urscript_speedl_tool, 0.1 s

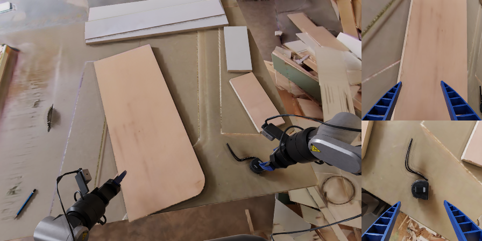R 275 761 231, -22 96 15, 75 7 66, 79. L -285 803 172, 22 70 68, 70 -60 39, 71. Camera 882, -6 89 46, 100 6 0

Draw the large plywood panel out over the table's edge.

speedl(in_tool([-0.005, 0.032, -0.090, 0.00, 0.00, 0.00]), a=5) # right
rq_move(56) # right
speedl(in_tool([-0.107, -0.076, -0.133, -0.50, 0.33, -0.52]), a=5) # left
rq_move(92) # left
